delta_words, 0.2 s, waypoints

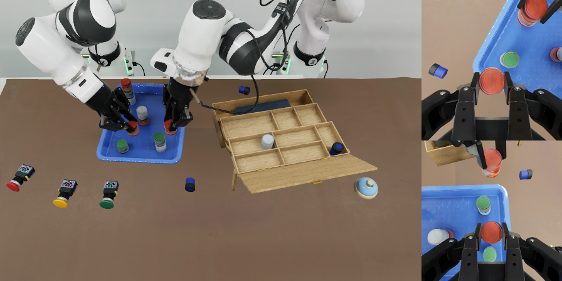R -216 729 576, 52 85 -6, -9 -1 -100, 33. L -102 711 567, -31 94 -13, -44 -2 90, 33. Camera 873, 1 81 58, 100 -1 0

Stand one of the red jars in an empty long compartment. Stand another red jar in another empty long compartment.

R right 76 up 26 near 29 tipaway 1 tipleft 2 close 13 L right 90 up 24 near 10 tipnear 1 close 13
